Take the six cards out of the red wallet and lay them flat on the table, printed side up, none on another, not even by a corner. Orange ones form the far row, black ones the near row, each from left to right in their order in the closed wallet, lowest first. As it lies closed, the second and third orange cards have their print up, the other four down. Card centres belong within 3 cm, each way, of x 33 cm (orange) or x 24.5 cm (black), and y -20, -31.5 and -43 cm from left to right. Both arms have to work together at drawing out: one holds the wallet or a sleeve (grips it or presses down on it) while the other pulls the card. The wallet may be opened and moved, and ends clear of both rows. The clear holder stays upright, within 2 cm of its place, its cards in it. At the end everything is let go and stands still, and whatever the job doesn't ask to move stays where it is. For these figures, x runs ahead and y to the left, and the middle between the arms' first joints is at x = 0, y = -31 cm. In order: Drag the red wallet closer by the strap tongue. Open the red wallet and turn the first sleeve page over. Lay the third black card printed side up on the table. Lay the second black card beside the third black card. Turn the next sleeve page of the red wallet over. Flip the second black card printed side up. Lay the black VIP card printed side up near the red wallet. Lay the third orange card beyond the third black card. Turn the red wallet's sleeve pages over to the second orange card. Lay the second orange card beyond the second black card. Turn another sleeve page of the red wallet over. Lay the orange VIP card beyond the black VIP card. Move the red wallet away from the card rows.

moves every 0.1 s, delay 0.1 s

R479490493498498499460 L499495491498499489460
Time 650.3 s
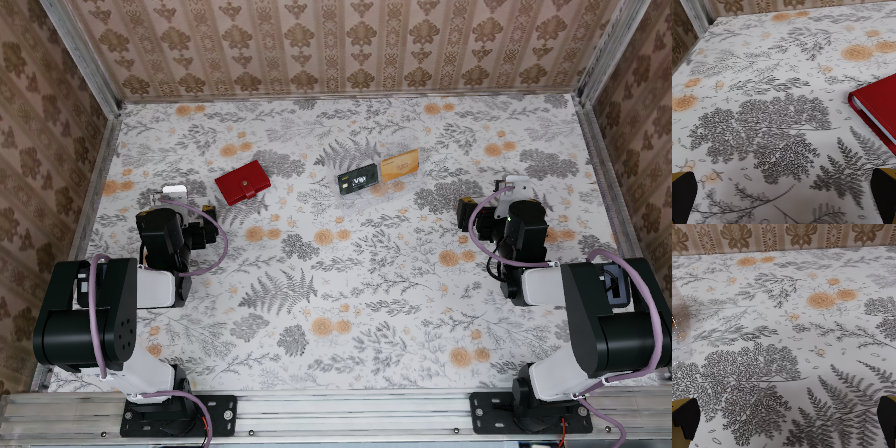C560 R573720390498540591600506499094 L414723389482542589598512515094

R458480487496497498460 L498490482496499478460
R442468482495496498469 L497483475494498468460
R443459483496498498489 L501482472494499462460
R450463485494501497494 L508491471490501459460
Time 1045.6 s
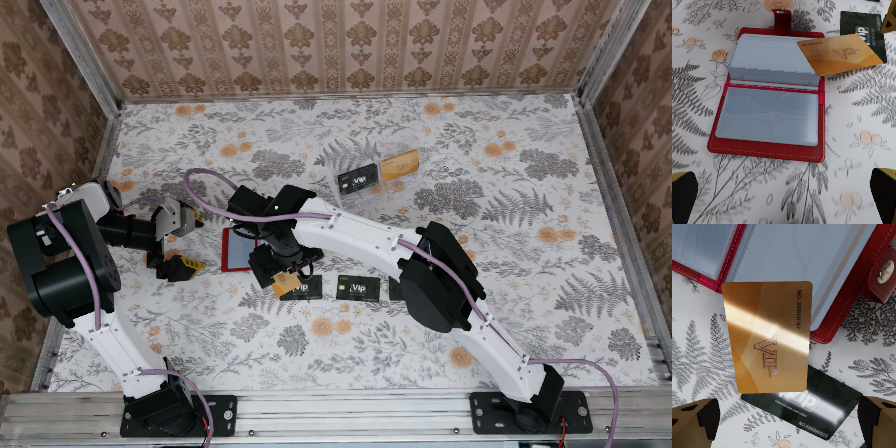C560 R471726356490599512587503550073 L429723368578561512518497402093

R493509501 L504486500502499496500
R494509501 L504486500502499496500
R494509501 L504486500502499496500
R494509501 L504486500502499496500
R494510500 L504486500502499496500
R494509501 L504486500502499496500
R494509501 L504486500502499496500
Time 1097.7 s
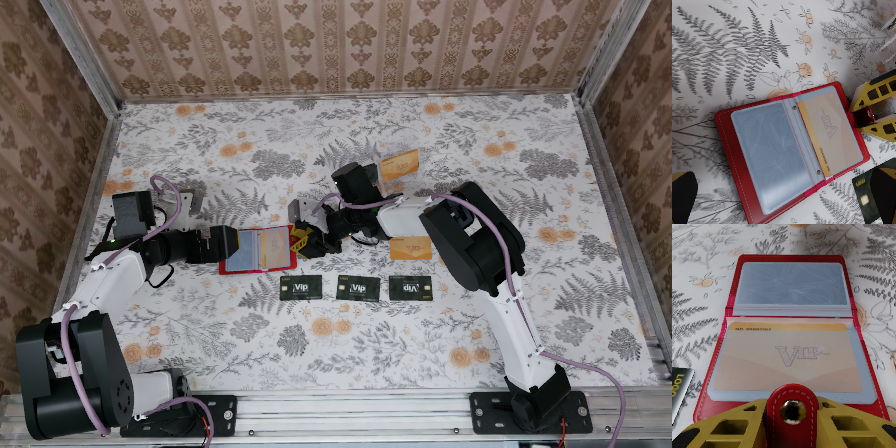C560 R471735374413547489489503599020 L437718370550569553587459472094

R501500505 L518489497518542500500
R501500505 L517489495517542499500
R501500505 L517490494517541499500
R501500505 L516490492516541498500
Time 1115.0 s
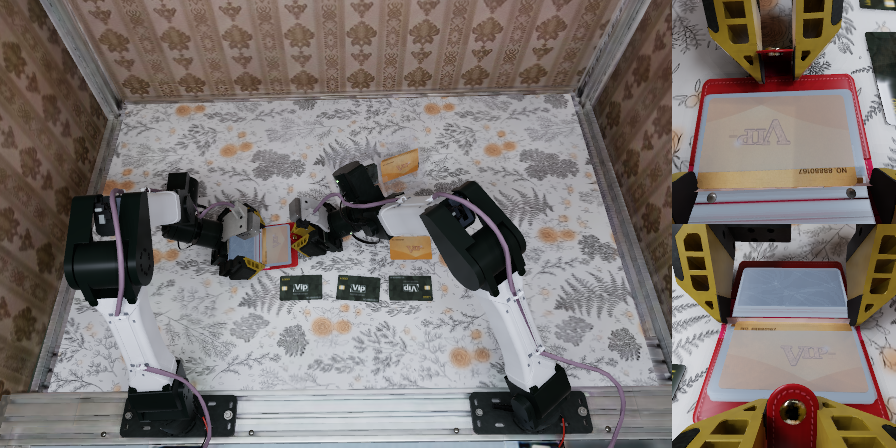C560 R471735376413548491490502600020 L456736374580559505507500400093

L497498501
L498498501
L497498501
L498497501
L498497501
L498497501
L498498501
L498497501
L498497501
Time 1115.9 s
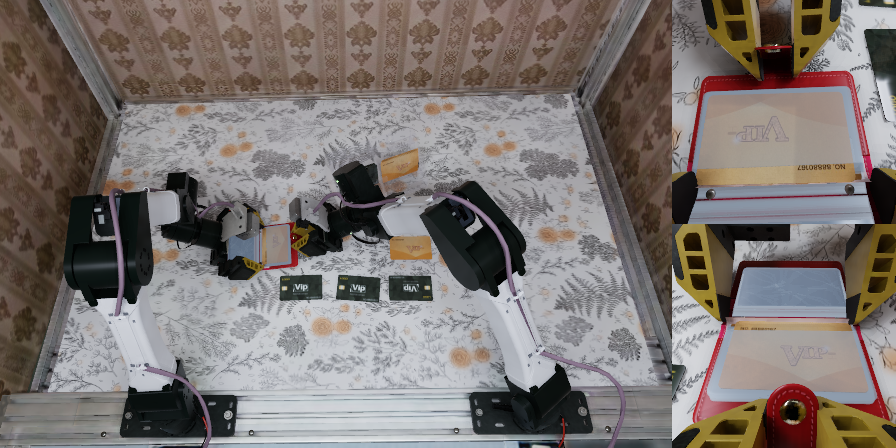C560 R471735376413548491491502600020 L456736374580560505507499400093

L499498501
L499497502
L500497502
L499497502
L500498502
L500498502
L500497502
L499498503501500498500
L498499504
L498499504
L499499504501500497500
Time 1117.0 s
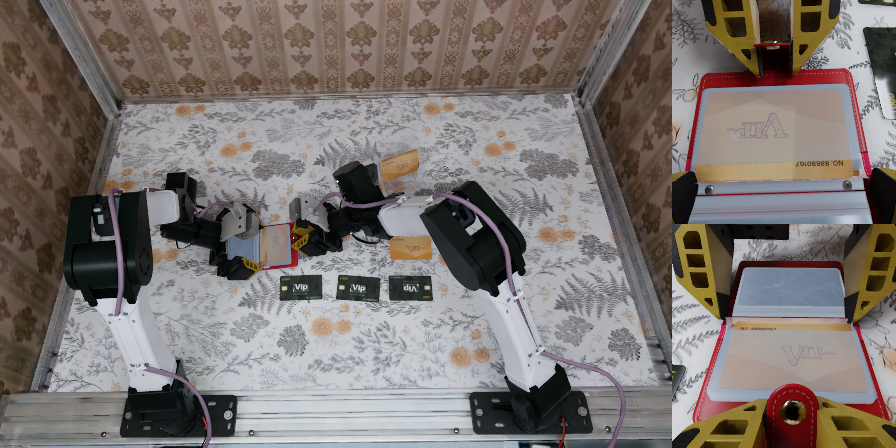C560 R471735376413548491491502600020 L455736374579561505507499400093

L500499504
L500499504
L500499504
L500499504
L500499504
L500499504
L501499503
L501499503
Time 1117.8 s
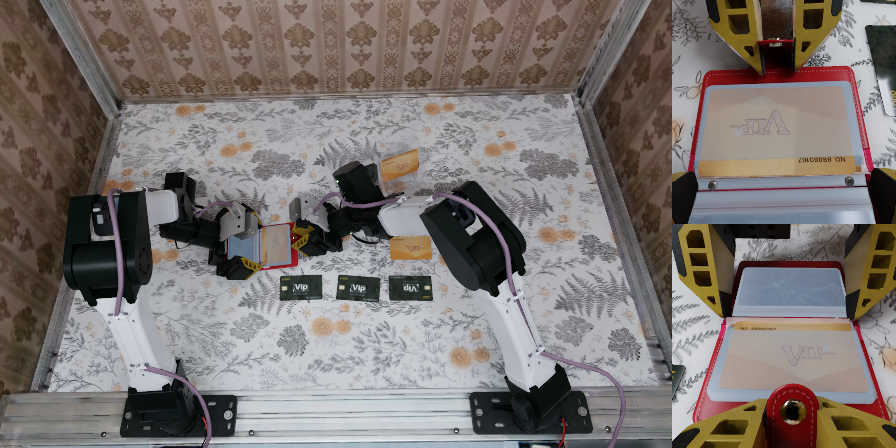C560 R471735376413548491491502600020 L455736374579561505507499400093

L501499503
L501499503
L501499503
L501499503
L501499503
L501499503
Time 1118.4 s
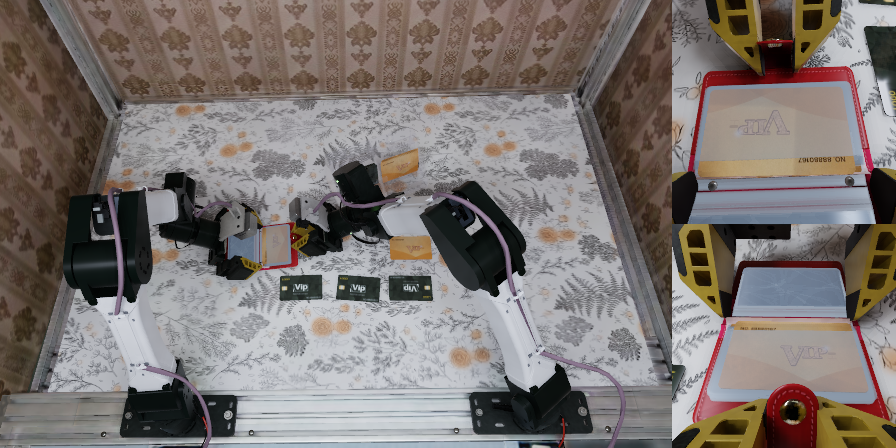C560 R471735376413548491491502600020 L455736374580560505507499400093

L501499502
L501499502
L501499502
L501499502
L501499502
L501499502
L501499502
L501499502
L501499502
L501499502
L501499503
L501499504
L503499504
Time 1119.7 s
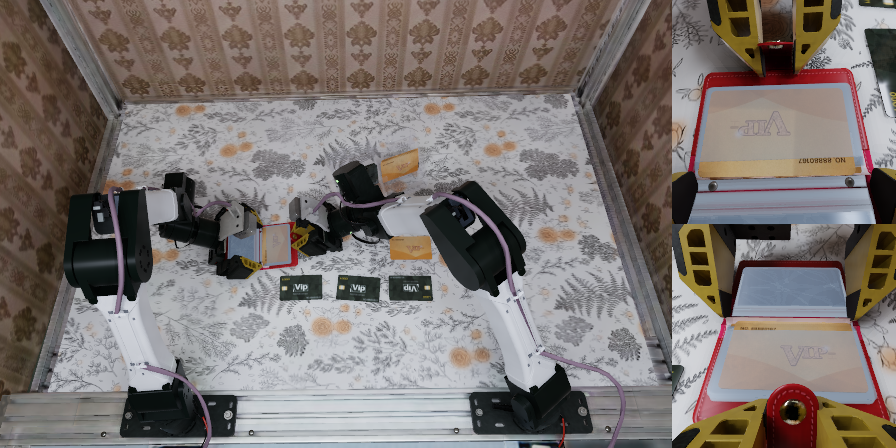C560 R471735376413548491491502600020 L455736375581559505507499400093

L504499503
L505499502
L506500501
L506500497
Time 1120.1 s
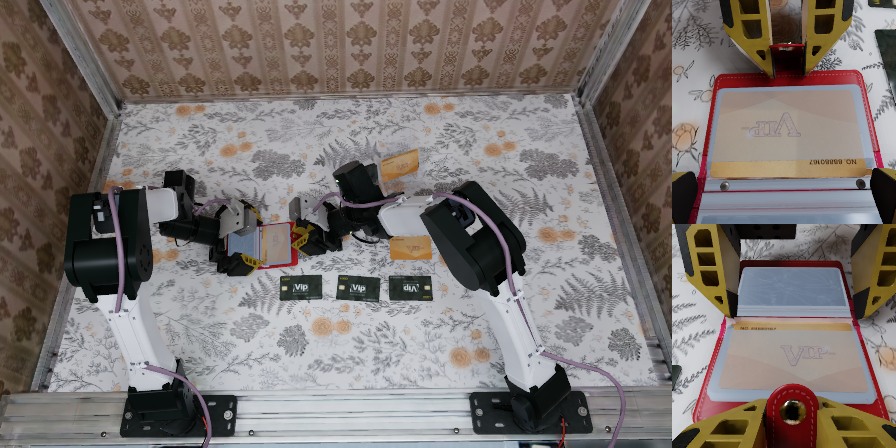C560 R471735376413548492492502600020 L455736376581558506507501400094

L505500496
L503500495
L503500495
L503500495
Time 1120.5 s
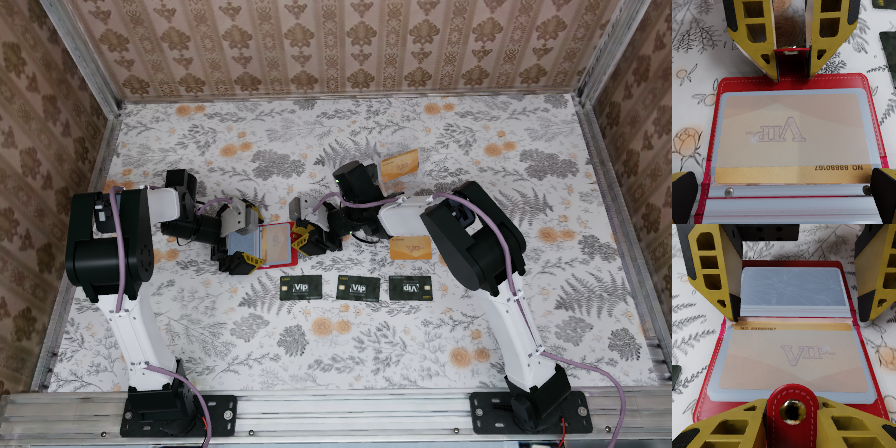C560 R471735376413548492492502600020 L456736377581558507508501400094

L503500494
L503500494
L503501494
L503501494
L503500494
L503500494
L503500494
L503501494
L503501494
L503500494
L502500494
L502500494
L502500494
L502501494
L502500494
L502500494
L502501494
L502501494
L500499494
L498498493
L497497492
L495497492
L495496491
L495495491
L495495492
L495495492
L495495493
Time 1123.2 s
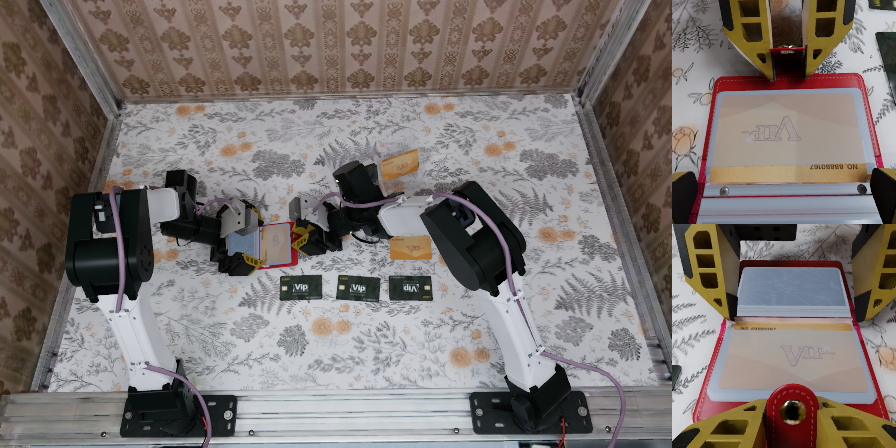C560 R471735376413548492492502600020 L456736376581558506507500400094

L496495494
L496495494
L496495494
L497495494
L497495494
L497495494
L497495494
L497495494
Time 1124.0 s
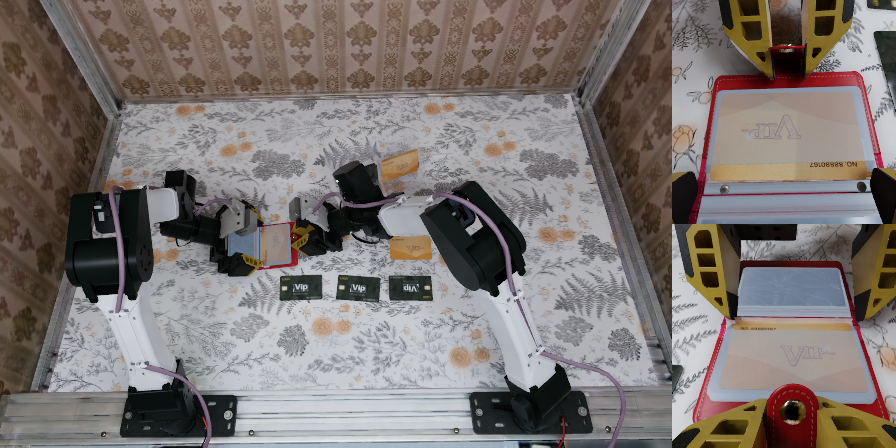C560 R471735376413548492491502600020 L455736376581558506507500400094

L497495495
L498495496
L499495498
L499496499
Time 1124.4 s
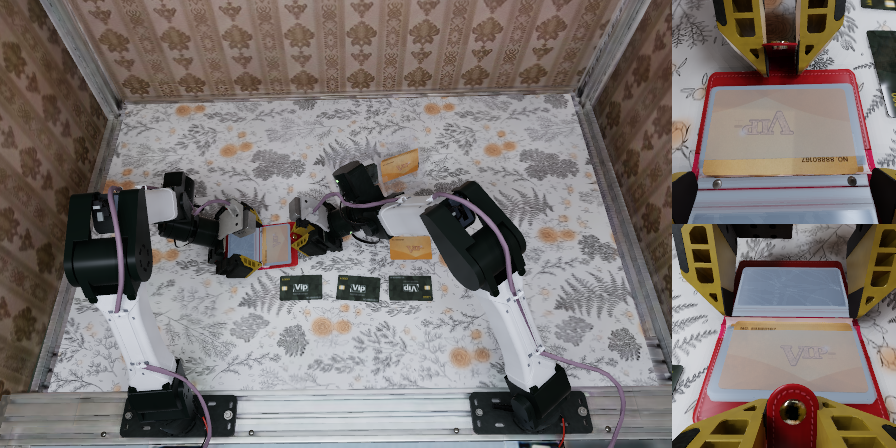C560 R471735376413548491491502600020 L455736375581558505507498400094

L499496499
L499496499
L499496500
L499496499
L499496500
L499496500
L499495500
L499496500
L499496500
L500496500
L500496500
L499496500
L501496500
L503496500
L505497500
L506497501
L506497501
L507497501
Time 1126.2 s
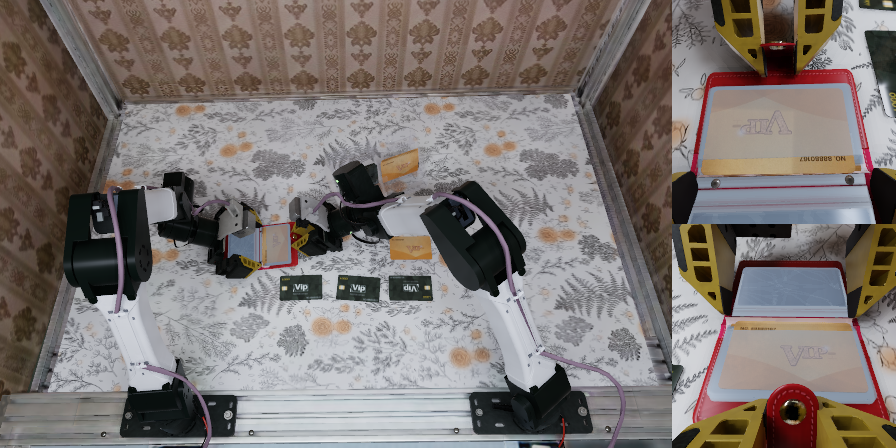C560 R471735376413548491491502600020 L455736375581558504507498400094

L507498501
L507498501
L505498501
L505498501
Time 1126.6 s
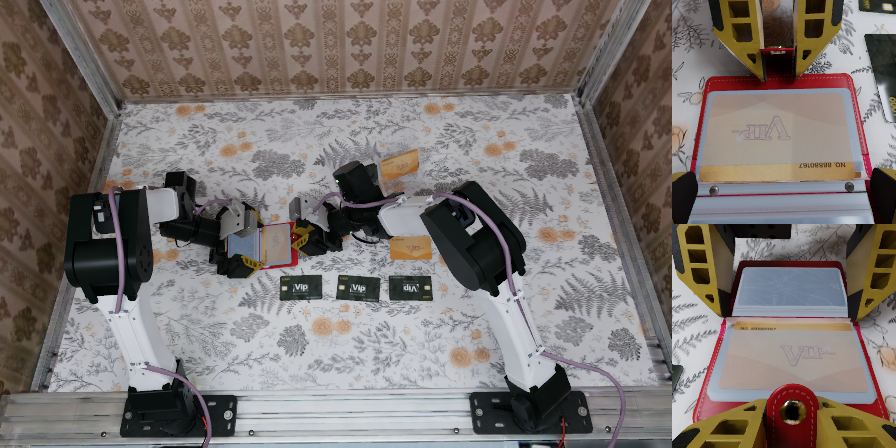C560 R471735376413548491491502600020 L456736375581558504507498400094

L504498502
L504498502
L504498501
L504498501
L504498501
L504498501
L504498501
L504498502
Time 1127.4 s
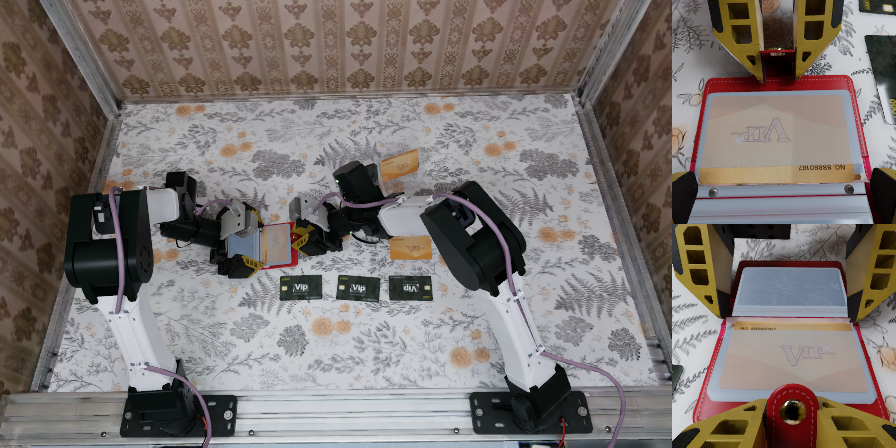C560 R471735376413548491491502600020 L456736375581558504507498400094

L502499502
hold
hold
hold
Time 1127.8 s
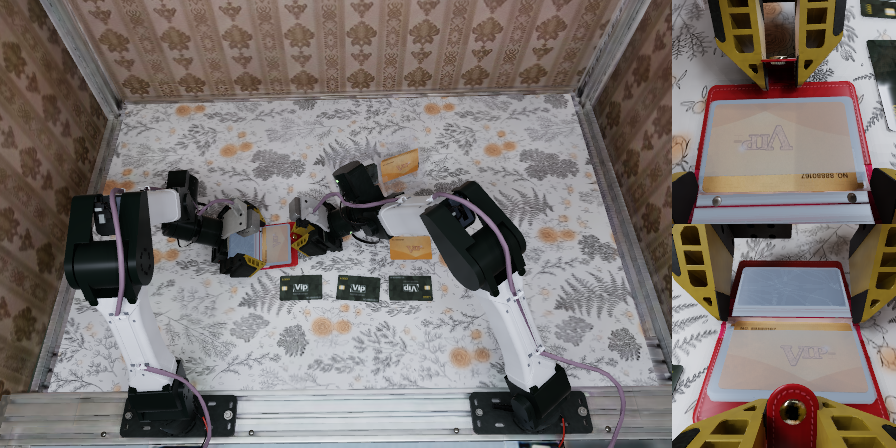C560 R471735376413548491491502600020 L457735375581558505507499400094

hold
L500502501
L500502502
L500503502
L500504501
L500504501
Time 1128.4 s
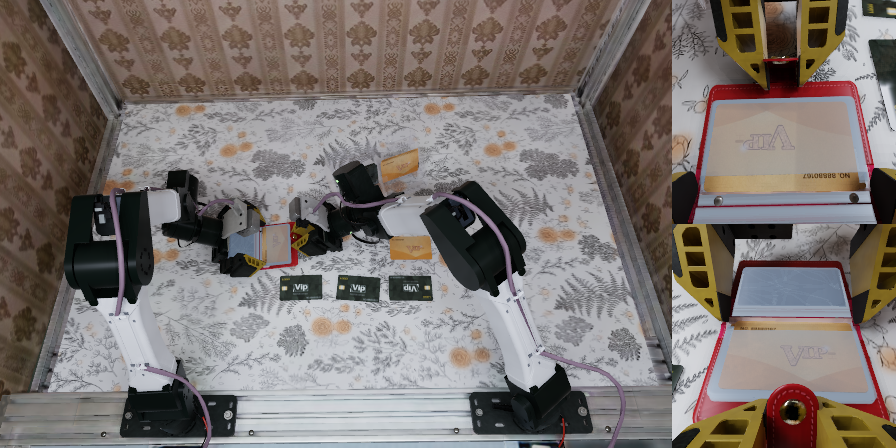C560 R471735376413548491491502600020 L457735375581558506507500400094

L500504501
L500504500
L500504500
L500504500
L500504500
L500504500
L500504500
L500504500
L500504500
L500504500
L500504500
L499504500
L499504500
L499503500
L499503500
L499503500
L499503500
L499503500
L499503500
L499503499
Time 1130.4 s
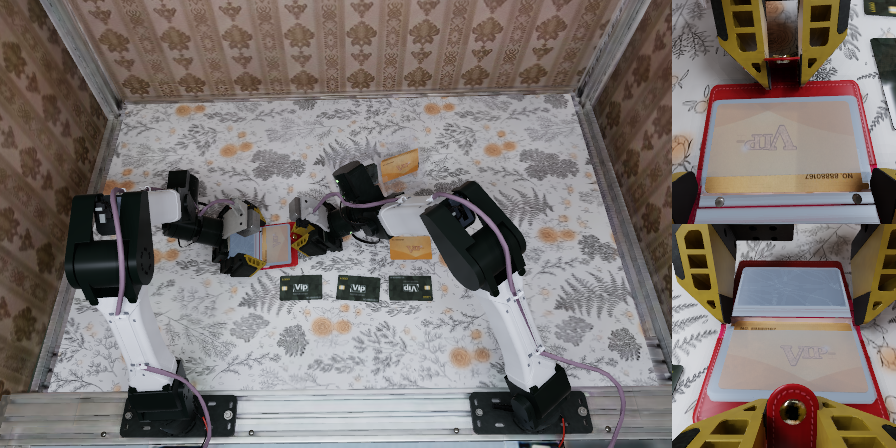C560 R471735376413548491491502600020 L457736375581558506507500400094

L499502500
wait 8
L499501500499500500500
hold
hold
hold
hold
hold
hold
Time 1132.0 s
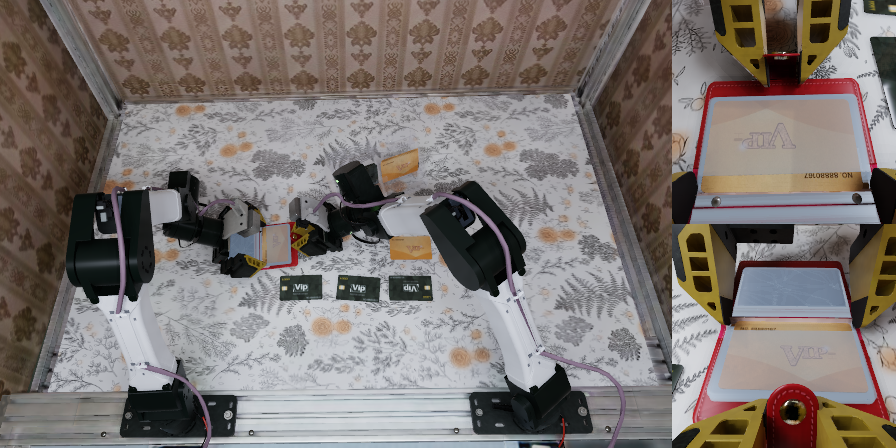C560 R471735376413548491491501600020 L457736375581558505507499400094

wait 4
L500501500500500500494
L500501500500500500494
L500501500500500500489
L500500498500500501489
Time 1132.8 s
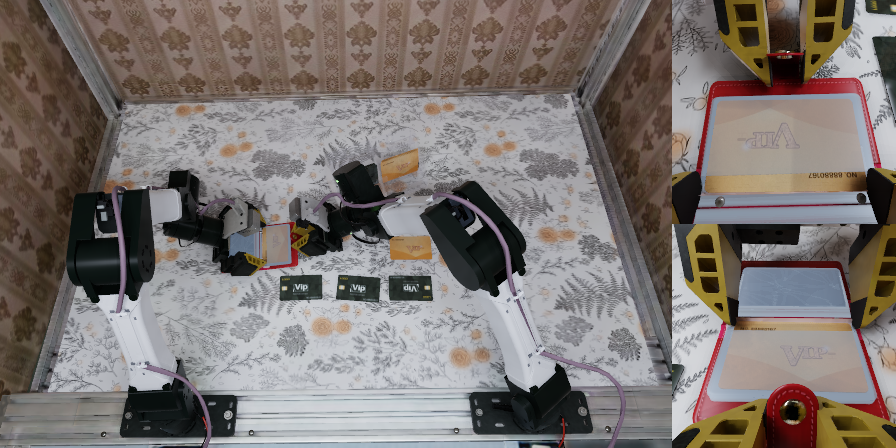C560 R471735376413548491491501600020 L457736376581558505507499400088

L500500498500500501489
L500500498500500501490
L499500498500500500494
L499500498500500500494
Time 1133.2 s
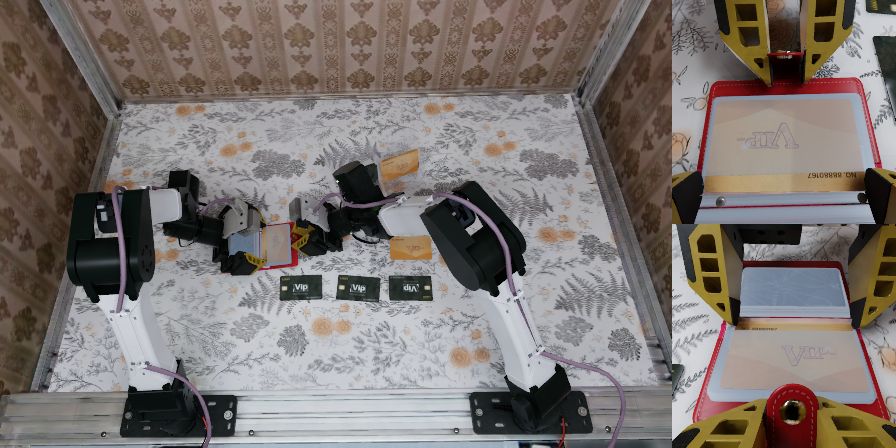C560 R471735376413548491491501600020 L457736376581558505507499400087

L500500498500500500494
L500500498500500500504
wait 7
L500500498
hold
hold
hold
L500500498499500501514
L500500498499500501506
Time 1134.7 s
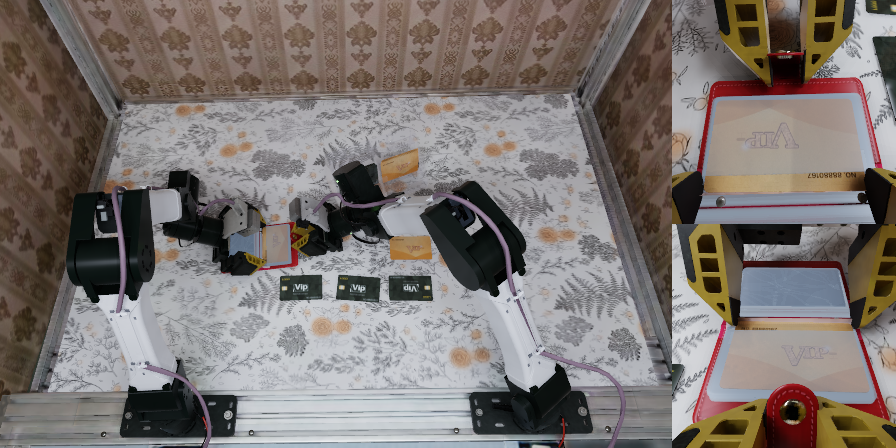C560 R471735376413548491491501600020 L457736376581558505507499400087

hold
L500501498
L500501498
L500501498
L500501498
L500501498
L499500498
L498500498
L498500498
L498500498
L498500498
L498500498
L499500498
L499500498
L499500498
L499500498
L498500498
L499500498
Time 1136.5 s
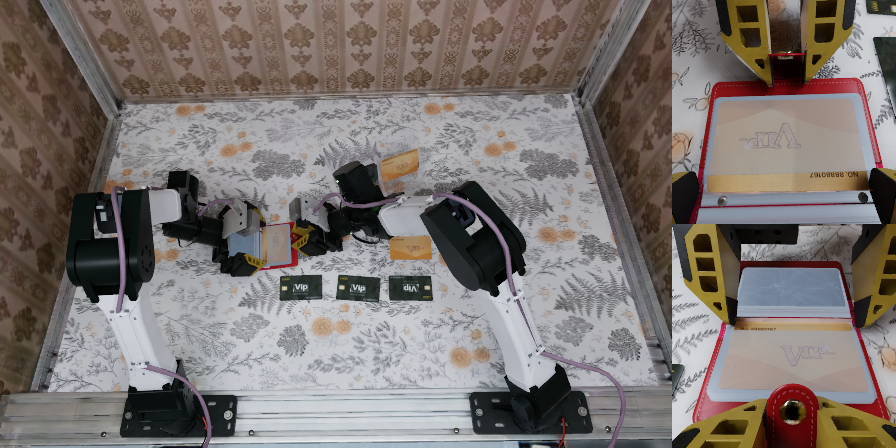C560 R471735376413548491491501600020 L457736376581558505507499400092

hold
hold
hold
hold
L499499501
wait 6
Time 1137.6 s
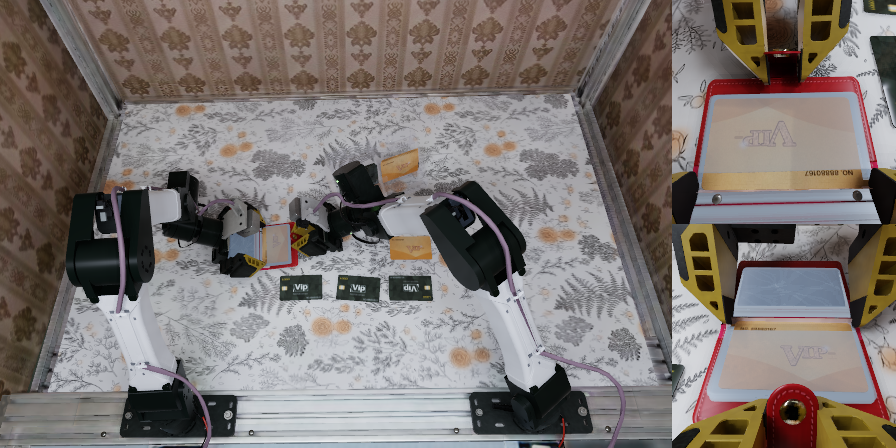C560 R471735376413548491491502600020 L457736375581558505507498400092

hold
hold
L500499501500500499494
L500499501500500499494
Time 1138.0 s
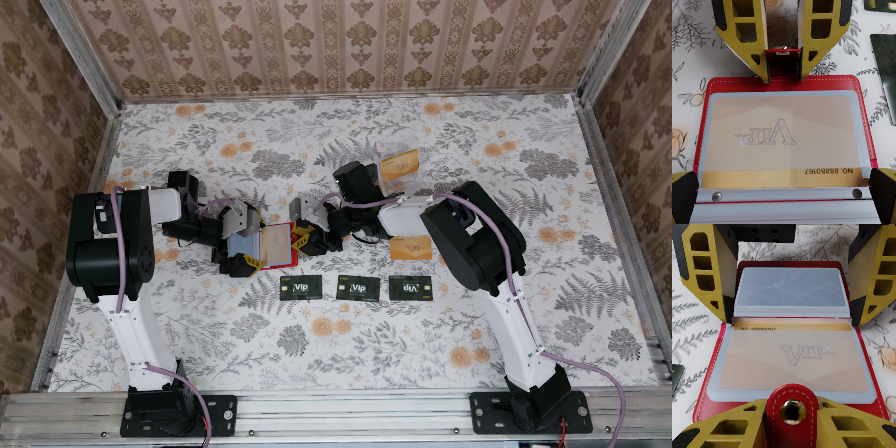C560 R471735376413548491491502600020 L456736375581559505507498400091

L501499500500500499489
L502499499500500498489
L502499499500500498492
R500500502 L502499498
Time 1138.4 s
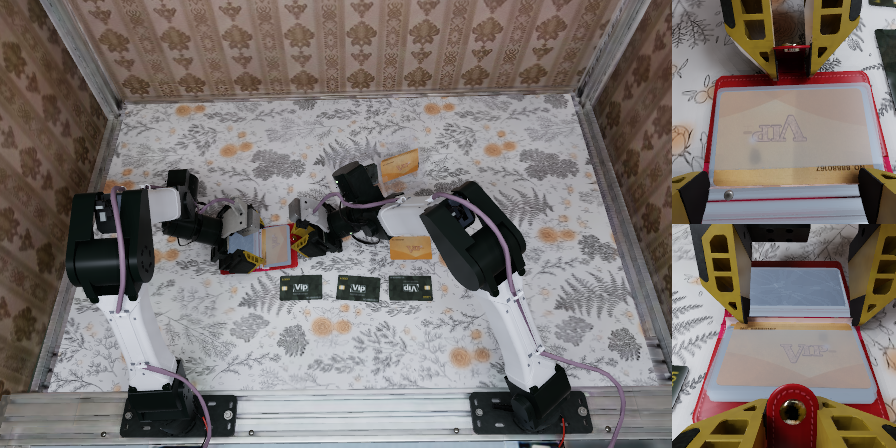C560 R471735375413548490490503599020 L456736376580560505507499400079

R500500502 L502499498
R500500502 L502499498
R500500502 L503499498
R500500502 L503499497
R500500502 L503499498
R500500502 L502499498
R500500502 L502498498
L502499498
L503499498
L503499497
L503499498
L502499498
L502499498
L502499498
L503499498
L503499497
L501498497
L498498497
L497495497
L497493496
L497491496
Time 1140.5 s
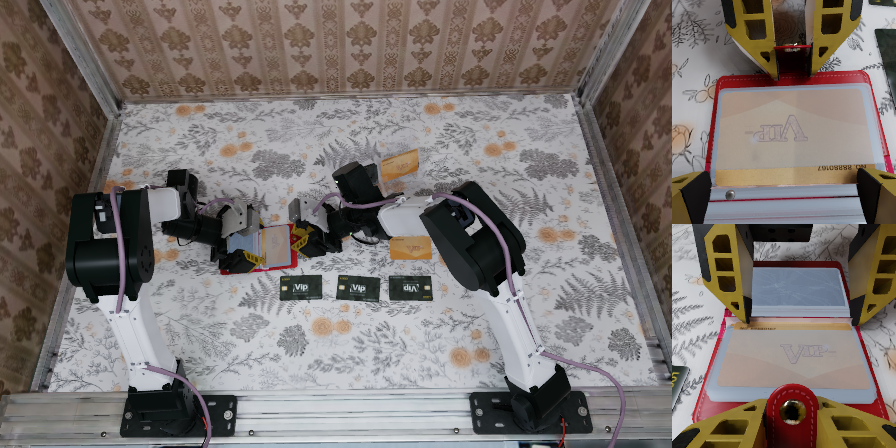C560 R471735375413548490490503599020 L456736376580560505507499400078

R501500502 L498489497
R501500503 L500489498499500497500
R502500504 L501490499499500497500
R503500505 L501490500500500497500
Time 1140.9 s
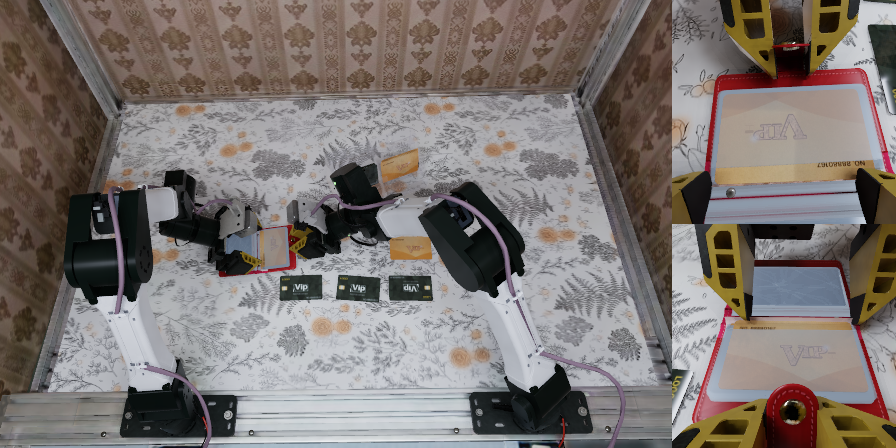C560 R470735374413548490489502599020 L455736375579561504507498400078

R503500505 L501491500500500496500
R503500505 L501491500500500496500
R503500505 L502491500500499496500
R503500505 L502491500499499496500
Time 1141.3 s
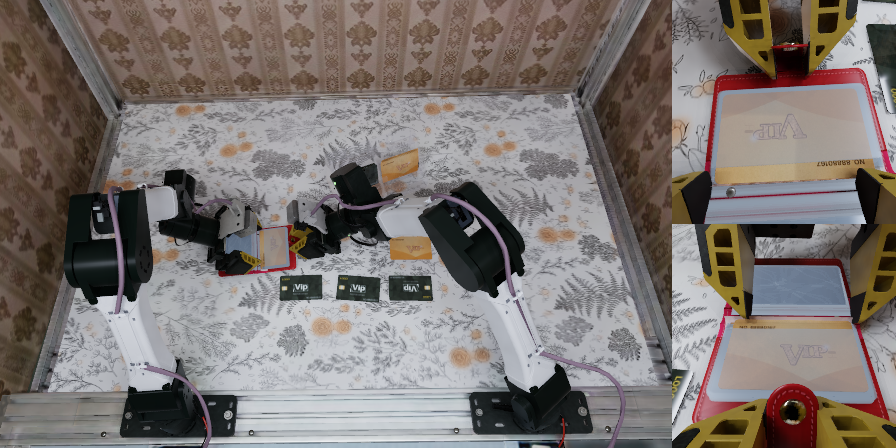C560 R470735374413548490489502599020 L454736375579561504506498400078

R502500505 L502491500499499496500
R502500504 L502491500499499496500
R502500504 L502491500499499496500
R502500504 L502491500499499496500
R502500504 L502492500500499496500
R502500504 L502492500500499496500
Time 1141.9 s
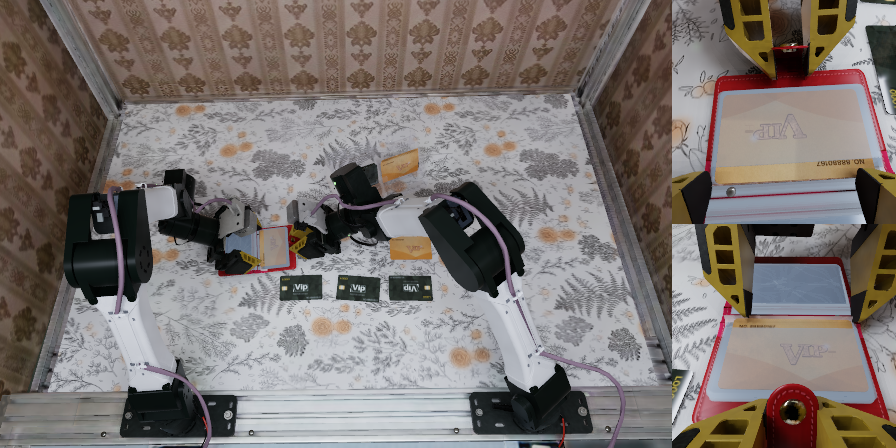C560 R470735374413548490490502599020 L454736375579561503506497400078

R502500503 L502494502501499496500
L503495506503500497500
R497500495 L503495508505500497500
R497500495 L503495509505500497500
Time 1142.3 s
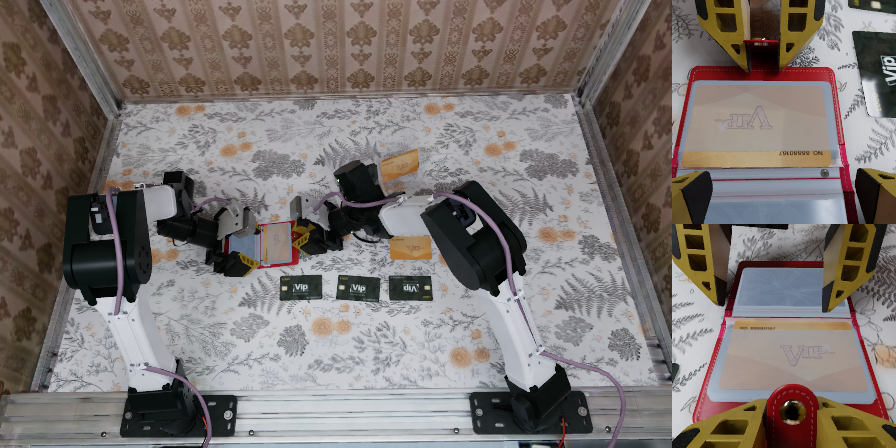C560 R472735377413548492492501600020 L454735372579561501507493400078

R497500495 L502495510506500497500
R497500495 L503495511506500497500
R497500495 L502495511507500497500
R497500495 L503495512507500497500
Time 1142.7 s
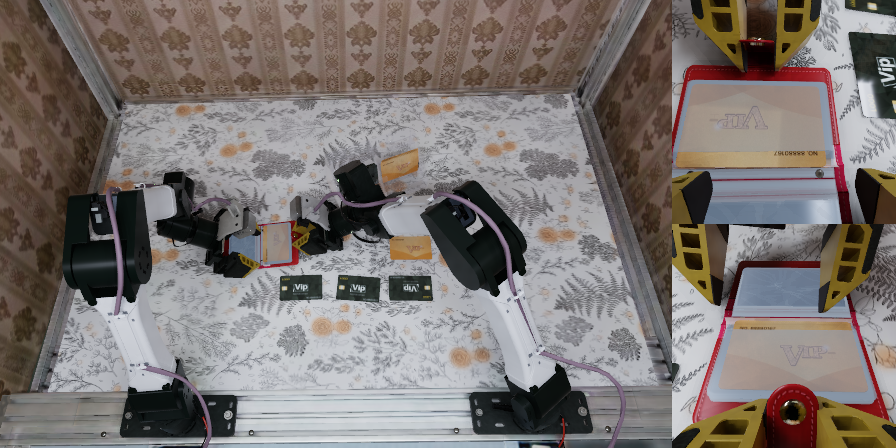C560 R472735377413548492492501600020 L454735372579561500507492401078

R497500495 L503495512507500497500
R497500495 L502491512507500497517
R497500495 L502487513507500497517
R497500495 L502486513507500497510
R498500496 L502487514508500497500
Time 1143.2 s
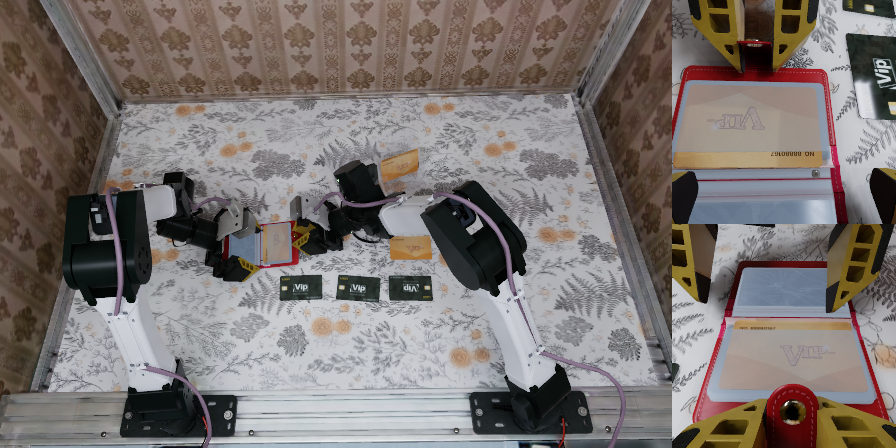C560 R472735377413548492492501600020 L454734372579561499507491401093

R498500496 L502489514508500497500
R498500496 L502492513508500497500
R498500496 L502493514508500497500
R498500496 L502493514508500497500
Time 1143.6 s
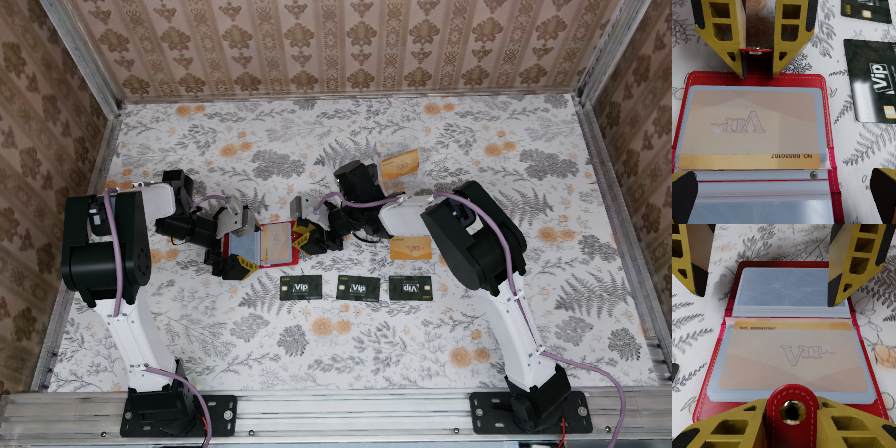C560 R472735377413548492492501600020 L454733372579561499507491401093

R498500496 L502493514508500497500
R498500496 L502493514508500497500
R499500497 L502493515508500497500
L502493515508500497500
L502493513508500497500
L502495512507500497500
L502495511507500497500
L502495511507500497500
L502495511507500497500
L502495511507500497500
L502495511507500497500
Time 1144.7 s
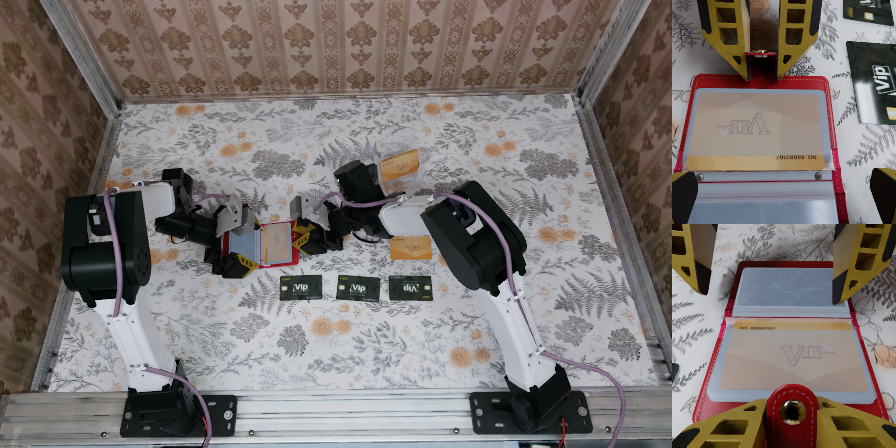C560 R472735377413548492492501600020 L454732372580560500507491401093

L502496511507500498500
L501497510507500499500
L501498508505500500500
L500498506504500500500
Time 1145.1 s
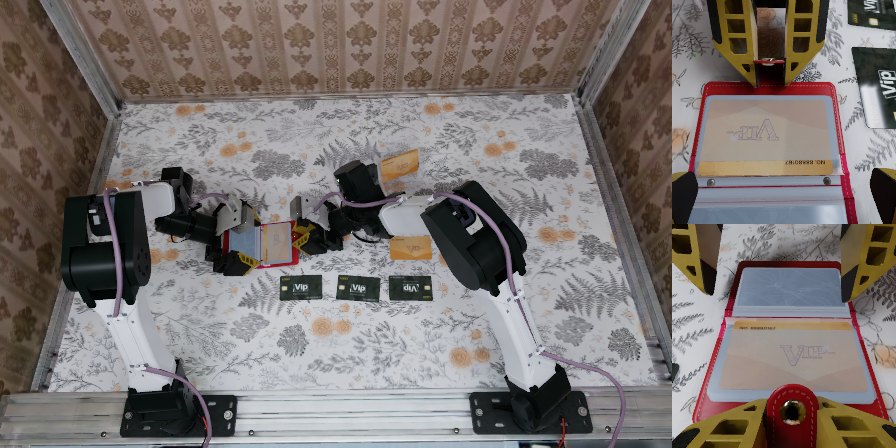C560 R472735377413548492492501600020 L455732374581559502507494400093

L501499504
L501499504
L500499504
L501500503
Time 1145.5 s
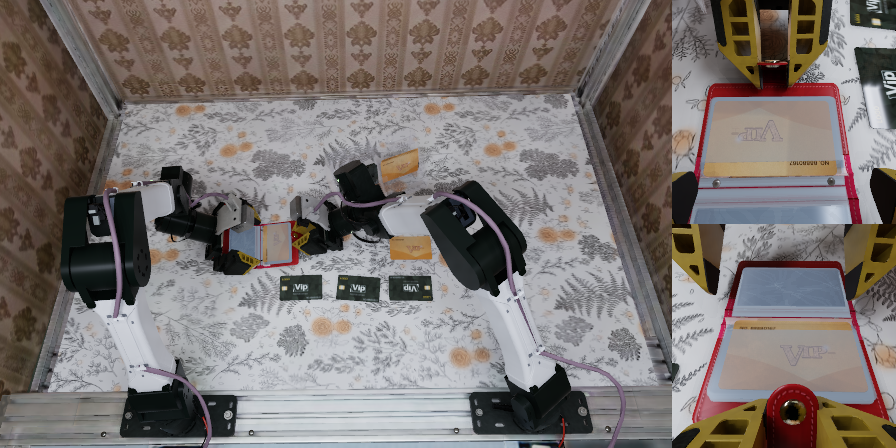C560 R472735377413548492492501600020 L455731374581559503507496400093

L501500503
L500500503
L500500503
L501500503
L501500503
L500500503
L501500503
L501500503
L501500503
L502503504502500498500
L503506504502500496500
L503507504502500497500
L504511502501501497500
L504515500500501497500
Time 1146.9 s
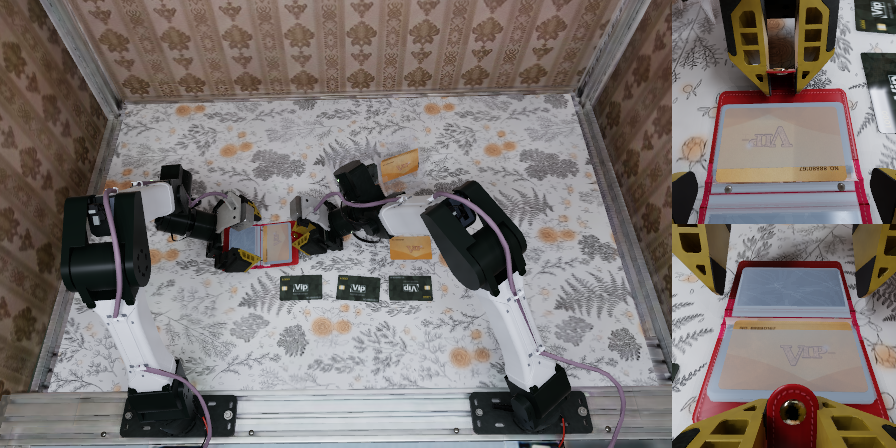C560 R472735377413548492492501600020 L455730376582557505507499400093

L504516499498501497500
L505518497497501498500
L506520496496501499500
L506519496496501499500
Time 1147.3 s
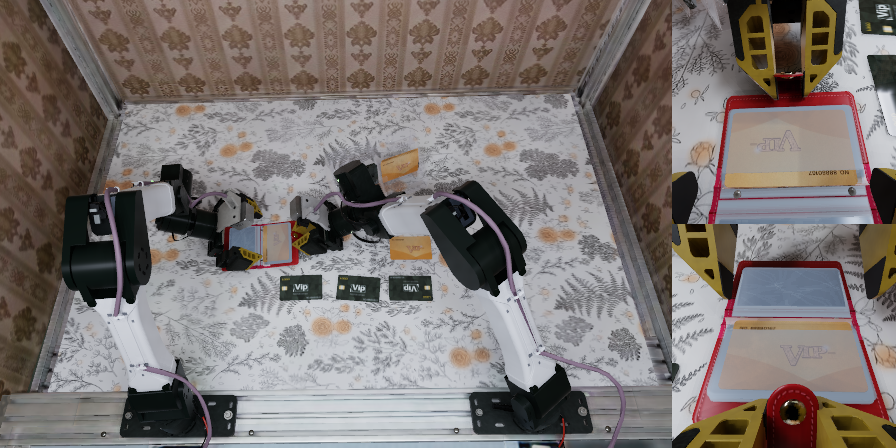C560 R472735377413548492492501600020 L456731377583555506507502400093

L506520495496500499500
L506519493495500499500
L506519492494500499500
L506518491493500499500
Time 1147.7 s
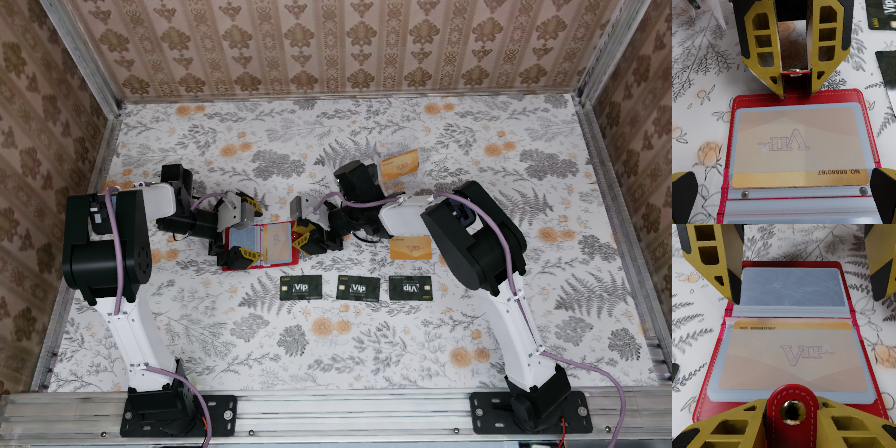C560 R472735377413548492492501600020 L456731378583555508507505400093

L506518491493500499500
L506518490493500500500
L506518490492500500500
L506518490492500500500
